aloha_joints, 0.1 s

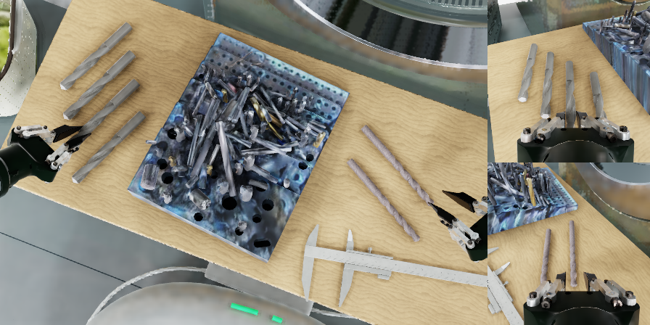R joints 37 21 -109 105 64 -2 -14, 436 -194 298, 36 61 -71, 86 -52 0, 27. L joints 134 -11 -53 -112 -62 0 -1, 356 361 263, 65 -28 -71, -40 -92 0, 16. Camera 202 34 1221, 20 7 -98, 34 -94 0
[2.345, -0.199, -0.931, -1.949, -1.080, -0.006, -0.020, 0.16, 0.651, 0.370, -1.909, 1.824, 1.123, -0.032, -0.243, 0.28]

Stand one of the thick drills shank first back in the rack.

[2.393, -0.286, -1.093, -1.981, -0.931, 0.103, 0.110, 0.00, 0.651, 0.370, -1.909, 1.824, 1.123, -0.032, -0.243, 0.28]
